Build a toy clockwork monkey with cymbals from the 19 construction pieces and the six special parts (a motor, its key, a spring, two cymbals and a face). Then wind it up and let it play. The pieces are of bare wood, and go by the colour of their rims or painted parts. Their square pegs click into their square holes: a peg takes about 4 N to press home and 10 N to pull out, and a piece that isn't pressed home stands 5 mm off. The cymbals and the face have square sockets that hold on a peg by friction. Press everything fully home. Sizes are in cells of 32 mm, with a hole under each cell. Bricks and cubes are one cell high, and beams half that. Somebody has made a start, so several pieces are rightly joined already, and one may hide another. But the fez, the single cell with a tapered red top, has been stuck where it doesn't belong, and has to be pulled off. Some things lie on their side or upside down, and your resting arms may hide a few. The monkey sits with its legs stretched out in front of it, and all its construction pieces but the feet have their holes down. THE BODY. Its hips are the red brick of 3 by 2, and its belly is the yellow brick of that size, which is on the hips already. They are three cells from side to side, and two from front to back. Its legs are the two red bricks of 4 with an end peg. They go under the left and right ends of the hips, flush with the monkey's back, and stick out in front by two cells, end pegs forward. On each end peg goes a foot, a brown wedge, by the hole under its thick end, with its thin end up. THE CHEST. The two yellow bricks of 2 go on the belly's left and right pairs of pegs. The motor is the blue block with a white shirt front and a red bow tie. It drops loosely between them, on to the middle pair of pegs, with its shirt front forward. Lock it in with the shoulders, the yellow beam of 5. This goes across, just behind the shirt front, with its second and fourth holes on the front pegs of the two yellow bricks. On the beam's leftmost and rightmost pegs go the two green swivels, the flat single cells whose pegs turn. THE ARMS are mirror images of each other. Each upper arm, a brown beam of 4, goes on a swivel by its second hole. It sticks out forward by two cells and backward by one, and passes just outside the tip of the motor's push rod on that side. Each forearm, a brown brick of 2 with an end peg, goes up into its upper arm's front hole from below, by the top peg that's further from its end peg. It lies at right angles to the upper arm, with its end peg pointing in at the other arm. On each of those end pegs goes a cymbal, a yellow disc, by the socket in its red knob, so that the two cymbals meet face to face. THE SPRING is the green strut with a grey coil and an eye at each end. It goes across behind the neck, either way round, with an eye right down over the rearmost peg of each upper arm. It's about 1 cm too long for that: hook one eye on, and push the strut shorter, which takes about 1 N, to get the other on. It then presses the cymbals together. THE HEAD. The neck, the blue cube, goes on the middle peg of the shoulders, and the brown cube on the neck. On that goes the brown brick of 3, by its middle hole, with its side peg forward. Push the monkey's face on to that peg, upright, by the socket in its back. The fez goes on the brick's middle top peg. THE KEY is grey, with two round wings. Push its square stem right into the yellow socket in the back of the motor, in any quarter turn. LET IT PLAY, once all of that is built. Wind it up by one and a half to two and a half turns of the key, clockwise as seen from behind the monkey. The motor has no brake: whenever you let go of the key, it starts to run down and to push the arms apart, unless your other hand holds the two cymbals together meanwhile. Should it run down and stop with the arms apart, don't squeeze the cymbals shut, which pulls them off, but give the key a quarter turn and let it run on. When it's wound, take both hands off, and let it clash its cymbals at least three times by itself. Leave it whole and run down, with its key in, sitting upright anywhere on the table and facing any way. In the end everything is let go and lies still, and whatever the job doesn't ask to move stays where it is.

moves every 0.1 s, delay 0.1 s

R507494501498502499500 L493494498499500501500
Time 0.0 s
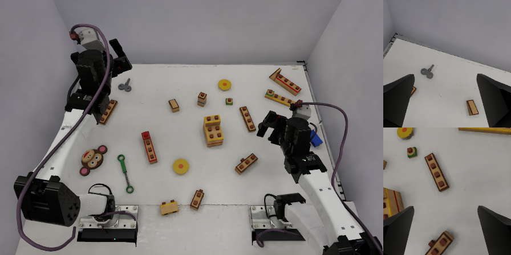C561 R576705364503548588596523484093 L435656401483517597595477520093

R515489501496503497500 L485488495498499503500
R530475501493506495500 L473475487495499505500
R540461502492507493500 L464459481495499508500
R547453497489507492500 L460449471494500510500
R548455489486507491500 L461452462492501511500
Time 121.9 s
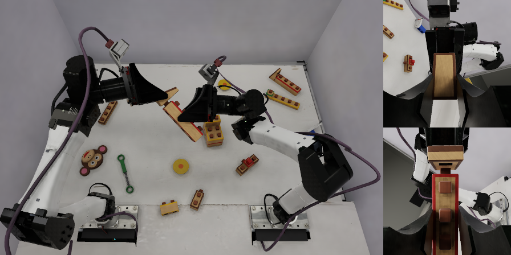C561 R493651341404475486472581551032 L484640352593511535529419450032

L495501495
L497502495
L499502496
L500502496
R501499502 L501503497
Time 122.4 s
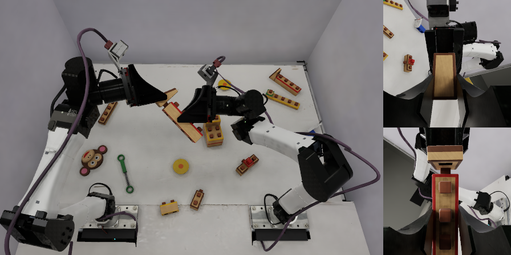C561 R493651340404475486471581550032 L483640351593511535529419449032

R501499502 L502504496
R500499502 L503505495
L503505496
R500499502 L502504497
R500499502 L501504498
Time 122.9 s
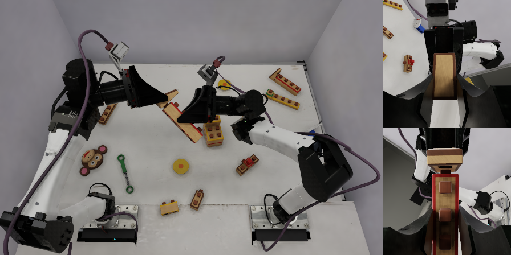C561 R493651340404475485471581551032 L484641350593510535528419448032

R500499502 L501504498
R500499502 L501504498
R500499502 L501504499
R500500502 L501504499
R500500502 L500504499
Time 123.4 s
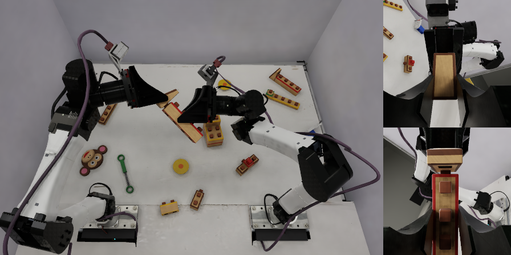C561 R493651340404475485471581551032 L484641350593510536529419448032

R500500502 L500504499
R500499502 L500504498
R500499502 L500504498
R500499502 L500503499
R500499502 L500503499
R500499502 L500503499
R500499502 L500503499
R500499502 L500503499
R500499502 L500502499
R500499502 L500502499
R500499502 L500502499
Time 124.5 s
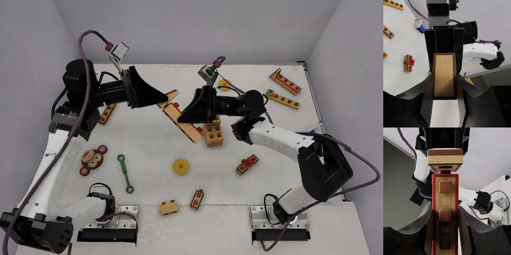C561 R493651340404475485471581551032 L484641350593511536529419449032

R500498502 L500502499
R500498501 L500502499
R500498501
R500498501
R500498501
R500495505501503502490 L503505495497502499490
R500491509501505503490 L505509491496503497490
R500487512502507505490 L506510488494505498490
R500483515503509507490 L507510485492507498490
R500481514503509508490 L507508486492507499490
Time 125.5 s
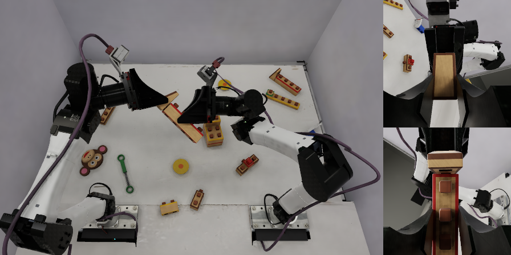C561 R493652340404477485472583549032 L484643350593510537528418450032

R500481514503509508490 L506508486493507499490
R500482514503509507490 L506508486493507500490
R500482514503509507490 L506508486493507500490
R500484511503507506490 L505505489495506500490
R499487508503506505490 L504503491496504500490
R499489506503504505490 L503502494497503500490
R499490504503504504490 L502501495498502500490
R500492502503502503490 L502499497499501500490
R500495500502501502490 L501498499500500499490
R500496500502500502490 L500497500501500499490
R500495500502501502490 L501497500
R500495500502501502490 L501497500
R500495500502501502490 L501497500
R500495500502501502490 L501497500
R500495500502501502490 L501497500
R500496500 L501498500
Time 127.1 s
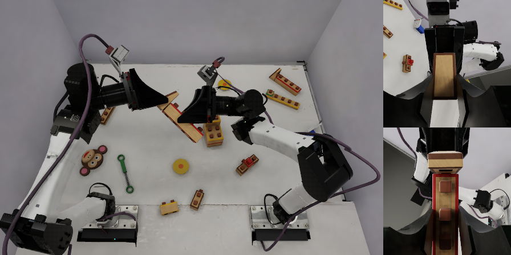C561 R493652340404476486472582549032 L484643350593509537528418451032

R500496499 L500498500
R500497499
R500498499
R500498499
hold
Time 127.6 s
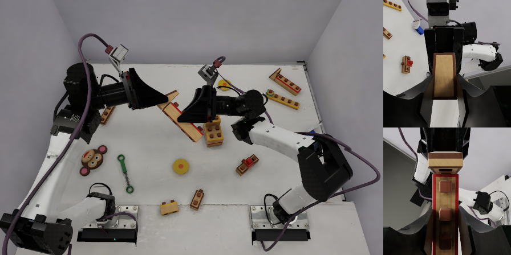C561 R493651340404475486472582550032 L484642350593509537527418450032

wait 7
R500494504501502502490 L503505494497503500490
R500490509501505504490 L505509490494506500490
R500485513501508505490 L506512486492509500490
R500481516501510507490 L507514482490510501490
R500482516501509507490 L507514482489510501490
R500482515501509507490 L507514482489510501490
